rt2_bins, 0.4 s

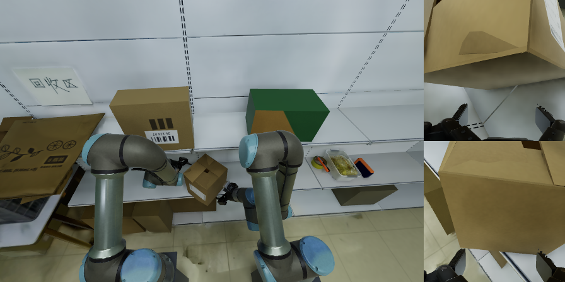R 390 -21 136, 47 44 -77, 75 -65 9, 88. L 579 203 139, 22 -63 -75, -58 53 -62, 87. Camera -90 67 1123, 69 -4 -72, -7 -100 -1

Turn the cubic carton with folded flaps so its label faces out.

0 127 129 126 130 129 125 0 130 127 126 127 130 128 2
